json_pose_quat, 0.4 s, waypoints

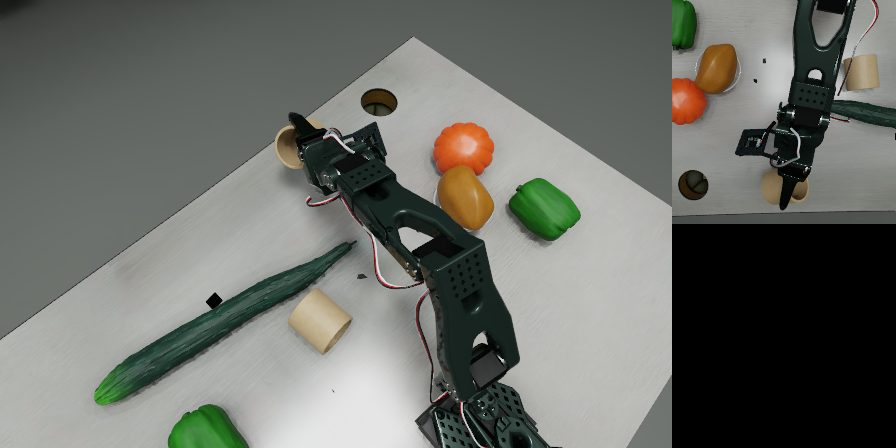R 364 -55 74, 68 -10 -72, -70 20 -69, 63. Camera 74 139 553, 34 -30 -89, -64 -77 2
{"arm": {"position": [0.364, -0.055, 0.074], "rotation": [0.258, -0.573, 0.730, -0.269], "gripper": 0.063}}

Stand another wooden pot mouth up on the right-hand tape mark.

{"arm": {"position": [0.360, -0.079, 0.075], "rotation": [0.291, -0.400, 0.842, -0.215], "gripper": 0.059}}
